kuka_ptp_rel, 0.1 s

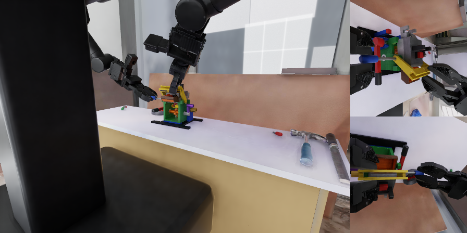R joints -11 -56 84 -130 30 41 -5, 239 -41 163, 55 55 -62, 73 5 69, 21. L joints -35 53 -95 -73 28 -35 -24, 274 117 104, 9 -86 -50, -100 -7 -7, 16. Camera -368 -459 231, 80 55 -25, 57 -82 0

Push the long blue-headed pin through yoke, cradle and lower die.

R: GRIP(0.0)
L: PTP_REL {A1 -0.09, A2 -0.19, A3 0.00, A4 -0.24, A5 -0.03, A6 0.42, A7 0.13}
L: GRIP(0.0)
